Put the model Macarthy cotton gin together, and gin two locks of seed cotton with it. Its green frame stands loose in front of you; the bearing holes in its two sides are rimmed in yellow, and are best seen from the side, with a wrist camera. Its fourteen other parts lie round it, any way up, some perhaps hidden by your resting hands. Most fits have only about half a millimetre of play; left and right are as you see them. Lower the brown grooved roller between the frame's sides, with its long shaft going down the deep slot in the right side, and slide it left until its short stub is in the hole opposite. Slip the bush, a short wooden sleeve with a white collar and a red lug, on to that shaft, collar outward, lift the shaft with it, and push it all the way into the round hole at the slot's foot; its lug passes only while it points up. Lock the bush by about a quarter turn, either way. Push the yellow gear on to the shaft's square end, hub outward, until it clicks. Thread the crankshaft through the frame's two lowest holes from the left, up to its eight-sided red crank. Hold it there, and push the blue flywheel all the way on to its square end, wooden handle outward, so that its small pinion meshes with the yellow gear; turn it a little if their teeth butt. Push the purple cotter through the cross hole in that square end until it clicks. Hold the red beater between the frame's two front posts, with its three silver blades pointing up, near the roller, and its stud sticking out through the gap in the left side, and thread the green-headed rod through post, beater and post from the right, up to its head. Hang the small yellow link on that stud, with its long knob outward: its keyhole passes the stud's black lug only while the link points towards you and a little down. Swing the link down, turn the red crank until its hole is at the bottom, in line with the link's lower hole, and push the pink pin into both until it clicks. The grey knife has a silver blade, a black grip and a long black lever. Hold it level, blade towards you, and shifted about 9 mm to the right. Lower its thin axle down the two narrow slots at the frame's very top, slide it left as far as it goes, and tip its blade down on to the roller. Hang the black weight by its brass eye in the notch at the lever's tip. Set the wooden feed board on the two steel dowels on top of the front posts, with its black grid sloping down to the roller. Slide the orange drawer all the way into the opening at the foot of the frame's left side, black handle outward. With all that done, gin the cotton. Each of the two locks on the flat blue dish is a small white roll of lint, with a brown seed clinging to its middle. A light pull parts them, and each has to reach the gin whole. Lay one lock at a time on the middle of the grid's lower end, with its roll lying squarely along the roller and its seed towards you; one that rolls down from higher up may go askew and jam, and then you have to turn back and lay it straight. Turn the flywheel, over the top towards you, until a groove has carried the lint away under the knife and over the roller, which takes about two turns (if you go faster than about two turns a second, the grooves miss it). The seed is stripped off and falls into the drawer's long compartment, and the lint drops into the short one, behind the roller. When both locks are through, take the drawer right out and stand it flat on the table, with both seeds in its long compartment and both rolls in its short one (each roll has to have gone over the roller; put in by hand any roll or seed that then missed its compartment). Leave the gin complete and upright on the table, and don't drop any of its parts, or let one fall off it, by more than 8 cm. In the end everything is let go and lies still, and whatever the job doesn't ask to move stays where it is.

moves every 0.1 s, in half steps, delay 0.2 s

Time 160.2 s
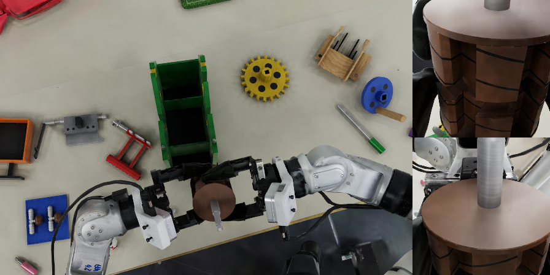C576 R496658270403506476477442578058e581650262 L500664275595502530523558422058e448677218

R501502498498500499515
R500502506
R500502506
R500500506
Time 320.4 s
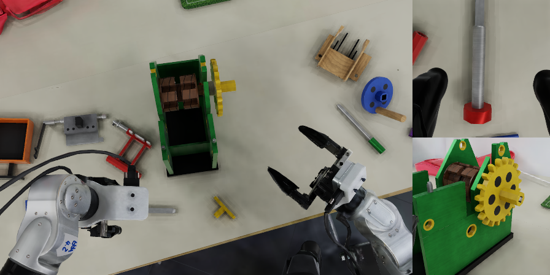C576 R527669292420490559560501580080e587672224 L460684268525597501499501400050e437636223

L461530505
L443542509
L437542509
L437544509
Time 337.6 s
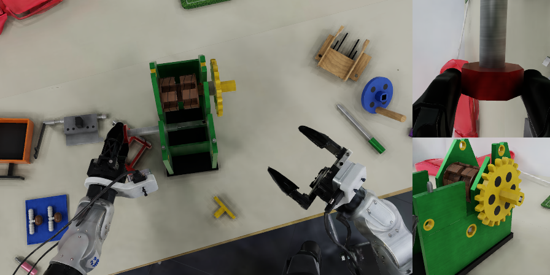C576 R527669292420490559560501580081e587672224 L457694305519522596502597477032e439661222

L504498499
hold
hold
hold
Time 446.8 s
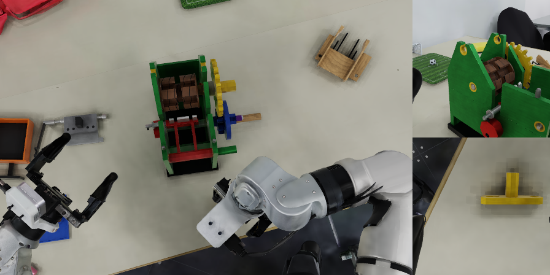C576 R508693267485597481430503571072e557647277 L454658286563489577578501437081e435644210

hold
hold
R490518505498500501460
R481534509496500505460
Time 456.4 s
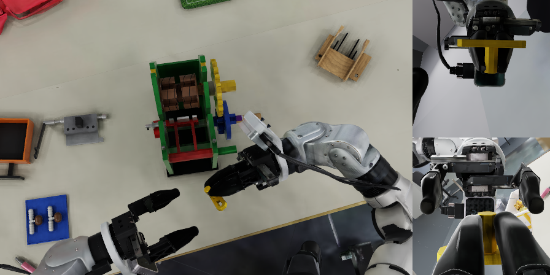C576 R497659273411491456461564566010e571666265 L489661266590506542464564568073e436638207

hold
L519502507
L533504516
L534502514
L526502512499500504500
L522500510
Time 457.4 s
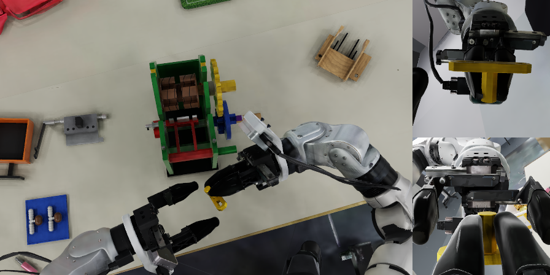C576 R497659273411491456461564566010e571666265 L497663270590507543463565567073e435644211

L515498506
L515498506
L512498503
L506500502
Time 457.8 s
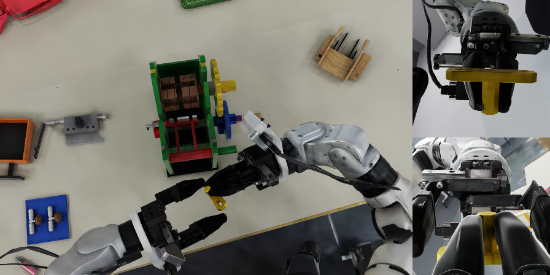C576 R497659273411491456461564566010e571666265 L499663271590507543463565567073e435646213

L502498499
hold
L502496499502502501460
L501498498500502500460
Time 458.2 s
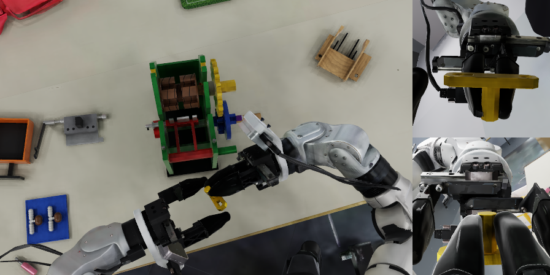C576 R497659273411491456461564566010e571666265 L500663271590507543463565567073e435647214

L500498500500502500460
L501498498500502500460
L501498498500502500460
L501498498500502500460
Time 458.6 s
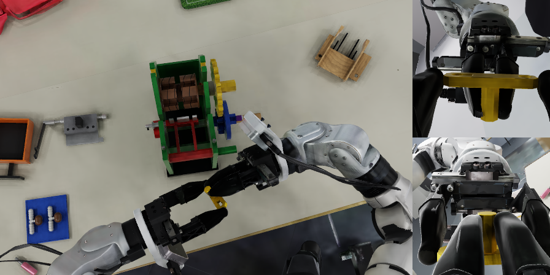C576 R497659273411491456461564566010e571666265 L500663272590508543463564567055e435647214

hold
hold
hold
hold
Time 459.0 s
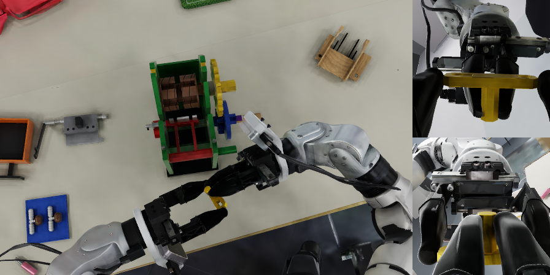C576 R497659273411491456461564566010e571666265 L500663271590508542463564567055e435646214

R502500501500502500518
R502500501500502500518
R501500502500502500514
L498500506
L499500504
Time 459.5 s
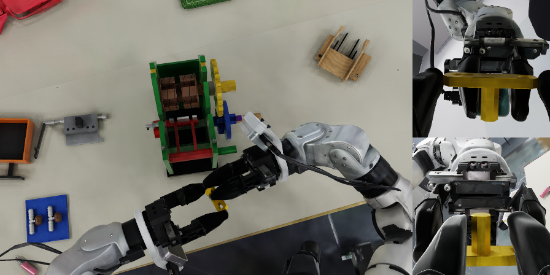C576 R497660273410491456462564566026e571666265 L501663271591507541465565568055e435646214

hold
hold
hold
hold
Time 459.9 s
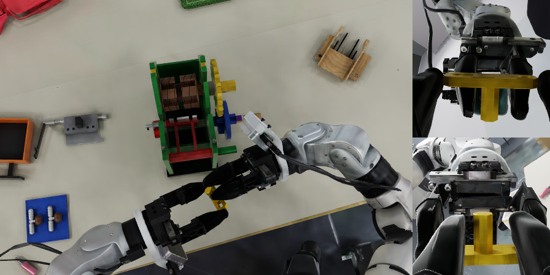C576 R497659273410491457462564566027e571665265 L501663271591508542464564567055e435646214

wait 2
R526504512
R553506526
R545508523
R544506529510508501500
R551506540516516502500
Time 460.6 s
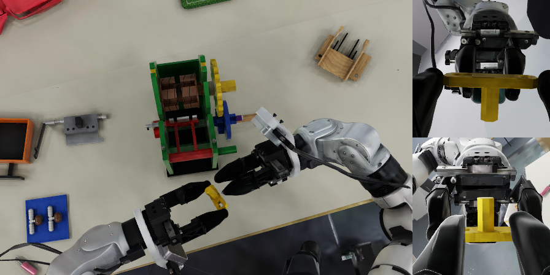C576 R502659275410490457461565566027e574664264 L501663271591508542464564568055e435646214

R545506538516516502500
R533500537519520506540 L482508505497484497490
R529498537525526507540 L466516511492470491490
R533498545530532504540 L454518514489460488490
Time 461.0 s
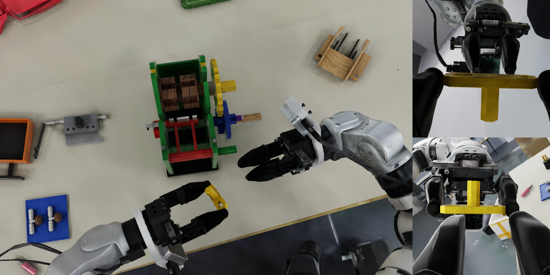C576 R511660281407491464466558574040e578662261 L500663271590508544462565566055e435646213

R533496545532534505522 L453512518489458487490
R532496547534534504509 L451514517489458488490
R532496547534536504500 L452514515489458488490
R532494549535536502500 L449512517489456488490
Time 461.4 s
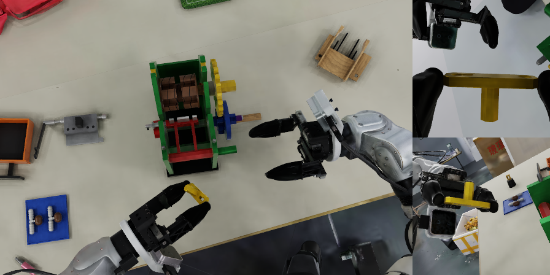C576 R517660289402491482480545587080e582663257 L491667274577507564451571551055e435644208

R532496547533536501500 L451510517486456490490
R534494547534536499500 L450504521486456490490
R534494549534536497500 L452504522484458489490
R532496549532534497500 L452504522483458487490
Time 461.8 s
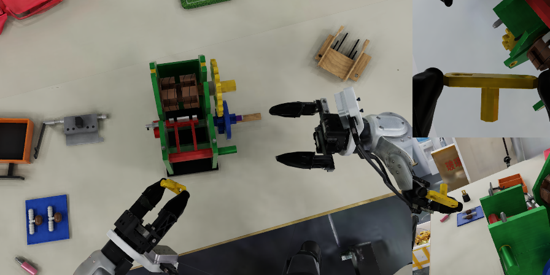C576 R523659297400491502499528596080e584664253 L483668277558508581444576533055e435642206

R534496549532536497500 L454504522484458485490
R534500547530536496500 L457504521482460484490
R535498545531534494500 L459502521480462482490
R523500529520522495500 L463506521476464481490
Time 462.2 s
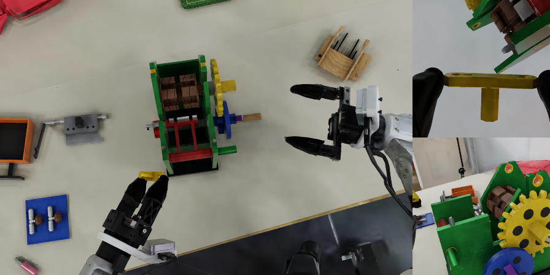C576 R529658304403490520519510598080e585665250 L474669281537512592445583511055e436642205

R513502514509512496500 L465508519477466479490
R503504505 L470514516473470478490
R501504502 L475518516471472479490
R499504502 L481522515467476478490e499530510
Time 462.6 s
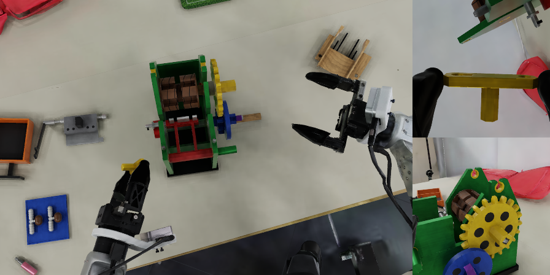C576 R532658308405489528528502596080e585666249 L468670284519522596455589489055e435644207

R500504500 L486526513467478478490e498536514
L490528514464482479490
L491526516464486481490
L493534517462486481490
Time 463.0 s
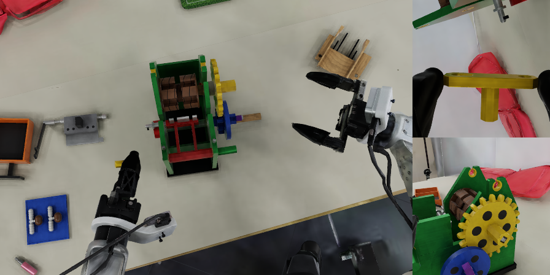C576 R532658308405490529529501596080e585666249 L466674287510539591471589465055e435648210

L496540515460488480490
L495540517460490480490
L491542516457490482490
L494538519458492480490
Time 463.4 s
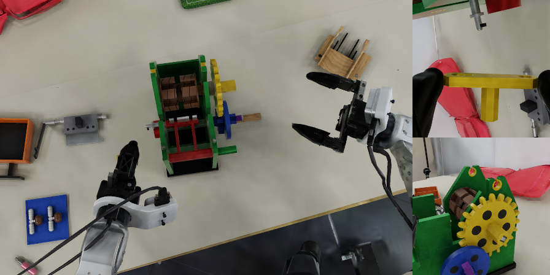C576 R532658308405490529529501596080e585666249 L465679290510558581485582444055e436652216

L494534519458492480490
L494532521458492480490
L496526522460492478490
L500518523461492476490
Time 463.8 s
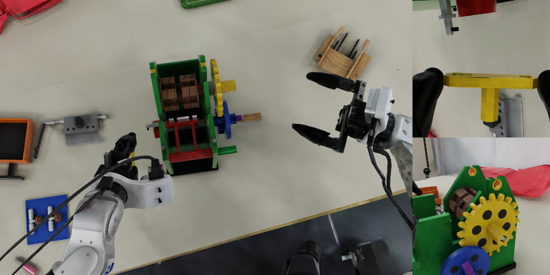C576 R532658308405490529529501596080e585666249 L465685294514574565498566425055e438654224

L498508520463492477490
L500504515475496485490
L499500512479496486490
L505498512479498486490
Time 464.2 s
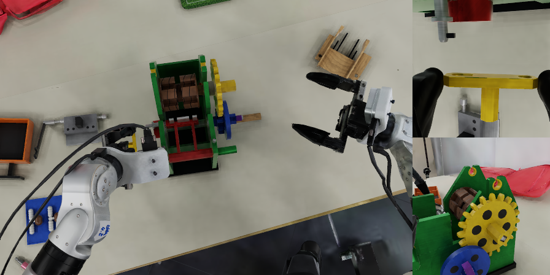C576 R532658308405490529529501596080e585666249 L465687297521583551508550414055e440654231

L505494518478496483490
L503496511485498487490
L504496507493498494490
L509494505
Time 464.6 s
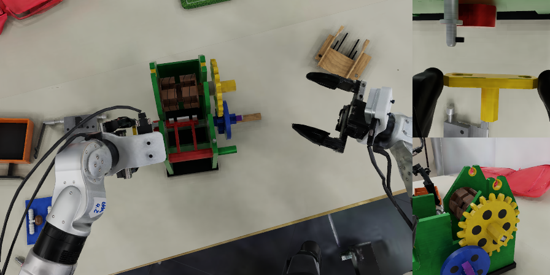C576 R532658308405490529529501596080e585666249 L465688299528588539515536408055e443654236

L513492506
L515490506
L511490505
L509490505
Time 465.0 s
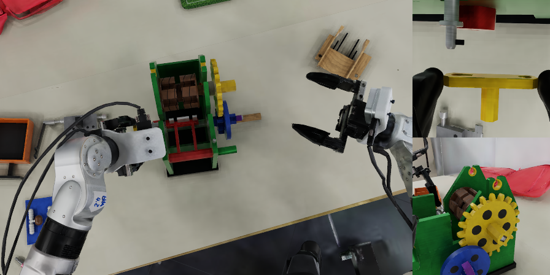C576 R532658308405490529529501596080e585666249 L466689299529588538516535408055e444654237

L505490505
L503490505
L503490505
L503490505
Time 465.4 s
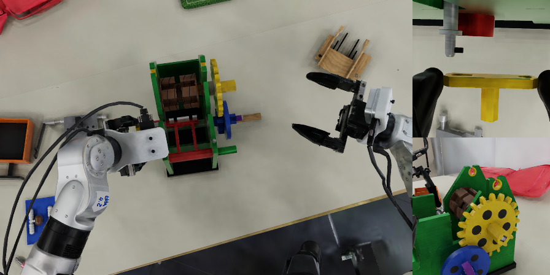C576 R532658308405490529529501596080e585666249 L467688299529588538516534408055e444654237

L503494505
L501496502
hold
hold
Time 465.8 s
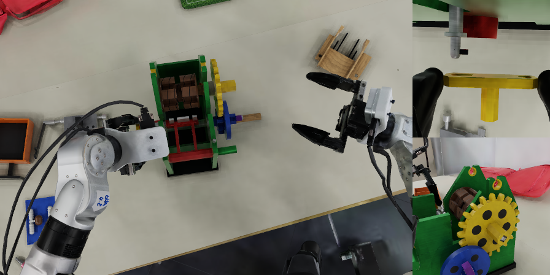C576 R532658308405490529529501596080e585666249 L467688300529588539515535408055e444654238

hold
L502500501
L504500501
L504500501500502500490
L506502502
L506502502
L504502501
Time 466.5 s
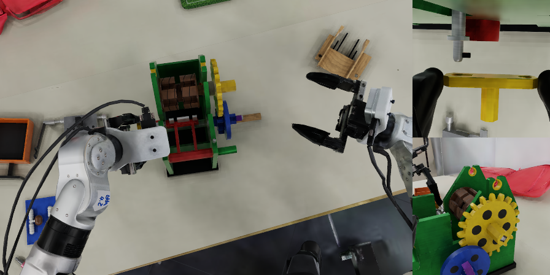C576 R532658308405490529529501596080e585666249 L468687300529587539514536408055e444653238

L508502500
L512502501
L514502502501500498490
L512500501
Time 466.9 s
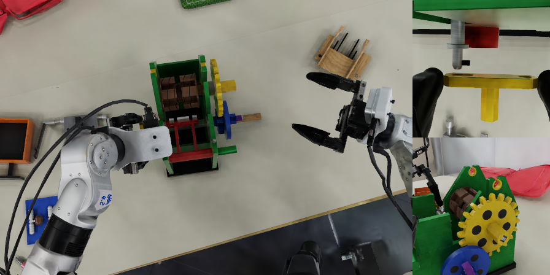C576 R532658308405490529529501596080e585666249 L469687300530587538514536408055e444654238

L512500501
L513502499
L513502499
L512500501
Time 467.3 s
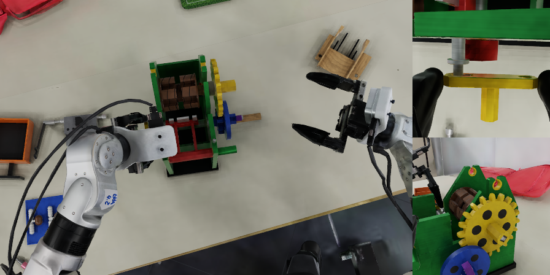C576 R532658308405490529529501596080e585666249 L471687300531587539514536408055e445654239

L508500500
L504502499
hold
hold
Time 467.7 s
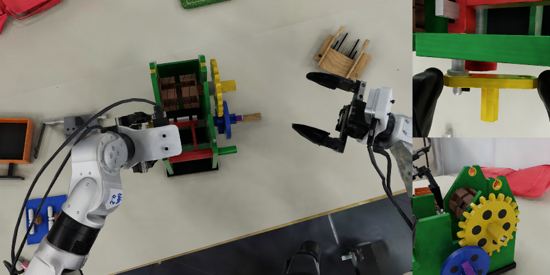C576 R532658308405490529529501596080e585666249 L472687301531587539515536408055e445654240

L502500501
L500500500
L500502500512502501490
L501504502524502505490
L501504502532500505490
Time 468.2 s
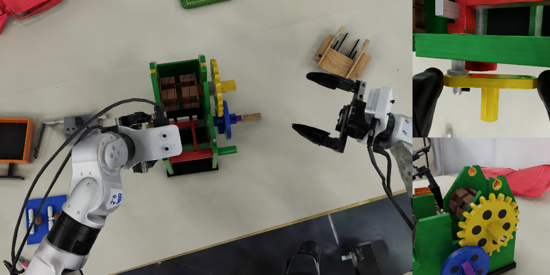C576 R532658308405490529529501596080e585666249 L472688301530586540515537408055e445655239

L502504501532500505490
L498504499528500504490
L496502501524502505490
L495502503528502504490
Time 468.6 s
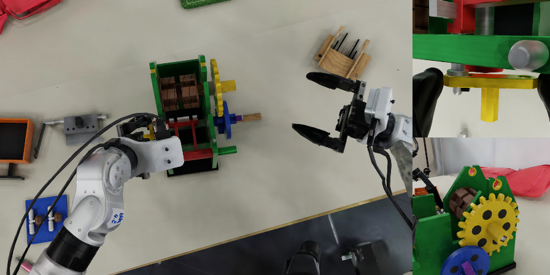C576 R532658308405490529529501596080e585666249 L472688301528579554513553416055e443657234

L497504503536500506490
L496504505541498508490
L496504505543498508490
L495504505543500508490
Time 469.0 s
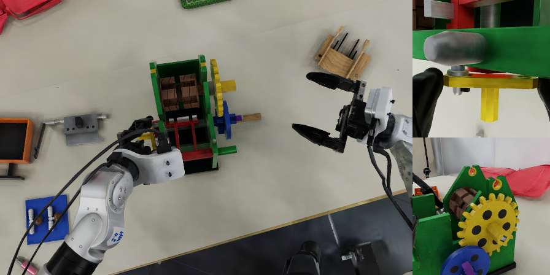C576 R532658308405490529529501596080e585666249 L472689302526566570511570430055e441661228

L495504505543500508490
L495504505543500508490
L496504505543500508490
L498504506543500508490
